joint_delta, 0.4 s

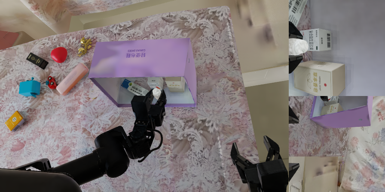R joints 21 -87 59 -129 -42 -31 -45, 252 -270 170, 85 23 -47, 26 -96 0, 69. L joints -13 21 -65 -84 41 -1 49, 430 17 40, 88 -9 -46, -10 -100 0, 29. Camera 155 -198 890, 29 28 -91, 8 -96 -27

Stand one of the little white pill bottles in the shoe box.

R500500500500500500500501 L499500502499501502499515
